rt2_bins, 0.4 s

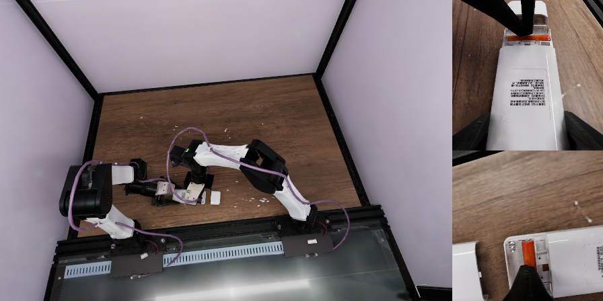R 155 67 31, -33 9 -94, 27 96 0, 0. L 165 160 15, -14 -82 -56, -99 17 -1, 53. Camera -145 -25 921, 48 -3 -88, -11 -99 -2

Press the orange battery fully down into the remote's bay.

0 129 127 128 128 128 128 255 128 128 128 128 128 128 224
